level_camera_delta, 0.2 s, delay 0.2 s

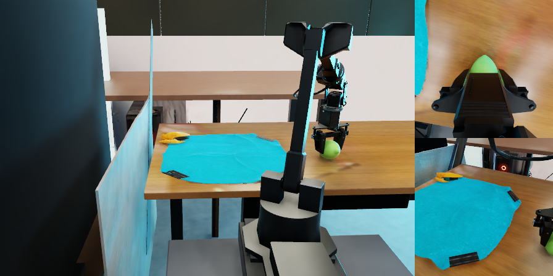R 303 334 859, 0 100 -1, 95 0 32, 45. Camera 358, 0 34 94, 100 0 0

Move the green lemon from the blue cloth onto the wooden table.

R501498500501500500511
